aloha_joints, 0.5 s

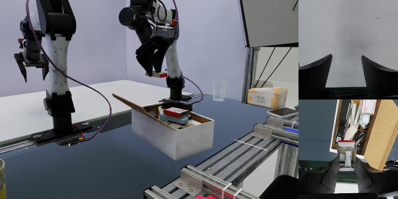R joints 110 115 125 -88 -33 -68, -196 45 223, -56 -4 -83, -3 100 -3, 39. L joints -4 78 65 -41 1 0, 335 285 165, 59 -5 -80, -8 -100 0, 70. Camera -767 615 331, 70 -67 -25, -69 -72 0
[-0.073, 1.368, 1.143, -0.707, 0.025, 0.005, 0.74, 1.920, 2.013, 2.175, -1.531, -0.573, -1.189, 0.41]

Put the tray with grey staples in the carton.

[-0.073, 1.368, 1.143, -0.707, 0.025, 0.005, 0.74, 1.973, 2.091, 2.023, -1.346, -0.586, -1.285, 0.30]
